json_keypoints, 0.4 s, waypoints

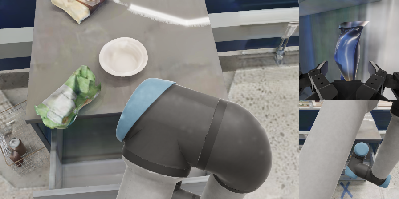R 561 -90 -132, 52 -2 -85, -85 3 -52, 80. Camera 118 16 929, 50 -7 -86, -13 -99 0
{"arm": {"points": [497.7, -88.4, -29.6, 603.3, -91.8, -105.4, 518.1, -88.8, -158.0]}}

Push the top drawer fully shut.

{"arm": {"points": [410.3, -85.2, 33.0, 492.6, -88.5, -59.3, 439.4, -86.9, -87.2]}}
